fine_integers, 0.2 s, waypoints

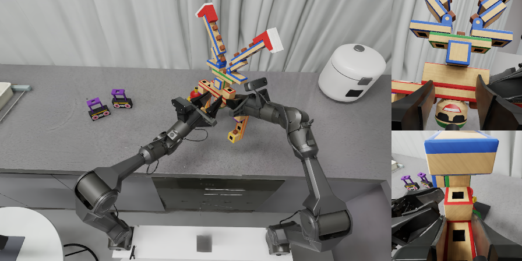R 361 -103 295, 65 63 -43, 60 -77 -21, 31. L 376 -38 287, 69 -68 27, -73 -65 22, 54. Camera -145 11 870, 55 1 -83, 3 -100 0
36135,-10316,29478,-22140,-5968,-12722,3109,37588,-3789,28652,14862,-4188,17757,5394

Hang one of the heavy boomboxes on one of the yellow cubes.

36007,-10437,29691,-22151,-6060,-12800,0,36975,-3217,28449,14743,-4136,17755,5394
